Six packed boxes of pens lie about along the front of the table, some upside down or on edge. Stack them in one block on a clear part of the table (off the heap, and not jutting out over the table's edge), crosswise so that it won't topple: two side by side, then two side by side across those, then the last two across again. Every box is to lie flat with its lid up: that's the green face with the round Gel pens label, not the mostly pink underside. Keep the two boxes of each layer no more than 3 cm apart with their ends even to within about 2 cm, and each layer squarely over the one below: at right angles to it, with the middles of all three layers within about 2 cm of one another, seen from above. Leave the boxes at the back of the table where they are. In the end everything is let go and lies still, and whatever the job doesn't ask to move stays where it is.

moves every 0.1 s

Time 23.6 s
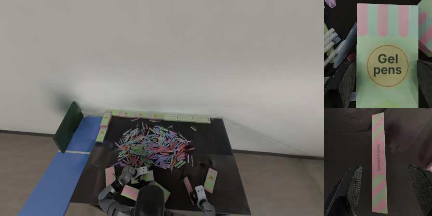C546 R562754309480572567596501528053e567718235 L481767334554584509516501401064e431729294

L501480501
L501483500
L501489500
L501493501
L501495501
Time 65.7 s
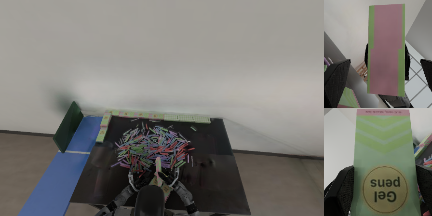C546 R504725331420472553519572567063e559741265 L488731325579462549505425434081e427735268

R501522487505496468490 L442527499502494516500
R500523486505496467490e518484500 L448526500502493516500e490483485
R500525487505496467490e516485502 L454523500502493515500e495490487
R501524487506496466490 L467517501502495512500
R502526488506495465490 L476513501501497510500
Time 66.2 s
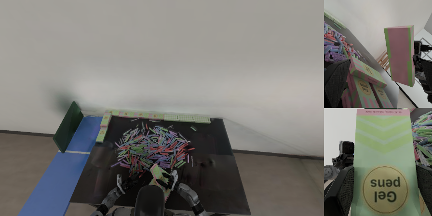C546 R503736325412513545545552573063e568733266 L470741325581476553523429433081e422728263

R501524488506495466490 L486507501501498506500
R501525487505496466490 L491505501500499503500
R501527486504496466490 L494503501
R502527486504496466490 L495502501
R501529486502496469490 L496501501
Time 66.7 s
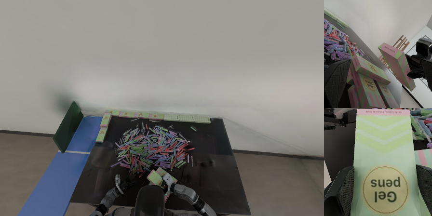C546 R502746320426553541557518580063e571727274 L468742325582478553525430433081e422728263

R503532486501496471490 L496501501
R503531488500498477490 L497501501
R503528490500498482490 L497502501
R503522494499500490490
R503516498499500494490
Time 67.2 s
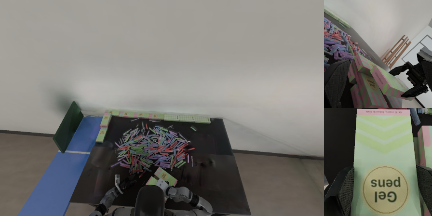C546 R501757314440571537555503583063e568728282 L467743325581479554526430433081e422727263

R504509503500502497490
R504504504
R503501504
R503501504
R503501504
R502501504
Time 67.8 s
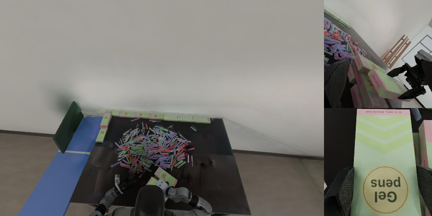C546 R502758314442573537556502583063e568729281 L467743325581479554526430433081e422727263

R502500504
R501500502
hold
hold
hold
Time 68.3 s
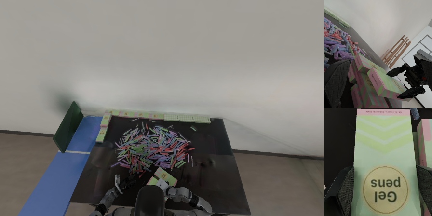C546 R502759315442573538557502582063e568729281 L467743325581479554526430433081e422727263

hold
R500502500
R500504500
R500509500
R499514498
R499513499
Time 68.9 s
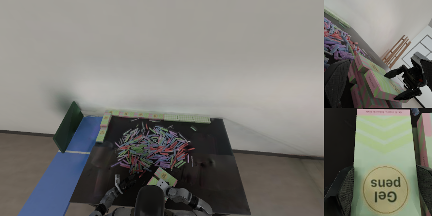C546 R503762315443573539558502582063e568730280 L467743325581479554526430433081e422727263

R499510499
R499505499500499501514
R499503498500499501513
R499501498500499500510
R500502497
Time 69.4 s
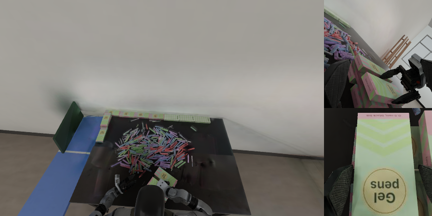C546 R503763316442572539557501582075e568730278 L467743325581479554526430433081e422727263

R500498497
R500493497
R503484497
R507477498
R519473497499500500508
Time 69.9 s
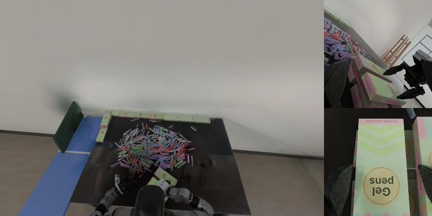C546 R505758315443572539557501582076e570727279 L467743325581479554526430433081e422727263

R527470496499500500508
R533474497500499501505e527459474
R531478497500499503500e522460466
R525484501502499503500
R517485506504499502500
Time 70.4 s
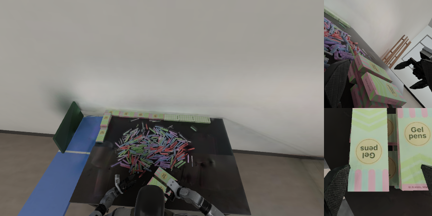C546 R518750312443573537557504582081e578712268 L467743325581479554526430433081e422727263

R508489507504499501500
R505495506
R502498504
R502500502
R502500502
R502500502
R502500502
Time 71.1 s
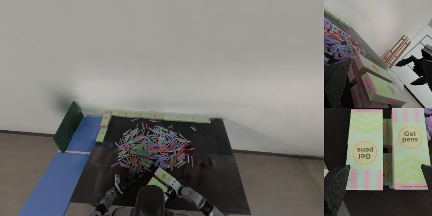C546 R520748314442572538557502582081e579710266 L467743325581479554526430433081e422727263

hold
hold
hold
hold
hold
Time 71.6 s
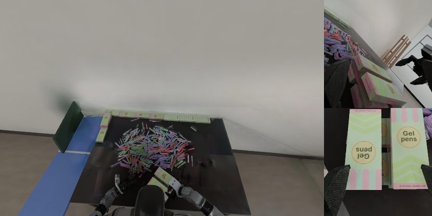C546 R520748314442572539557502582081e579710266 L467743325581479554526430433081e422727263

hold
hold
hold
hold
hold
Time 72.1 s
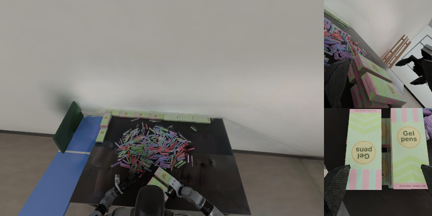C546 R520748314442572539557502582081e579710266 L467743325581479554526430433081e422727263

hold
hold
hold
hold
hold
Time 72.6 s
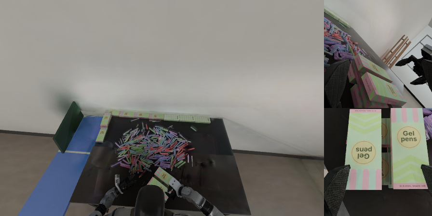C546 R520748314442572539557502582081e579710266 L467743325581479554526430433081e422727263

done
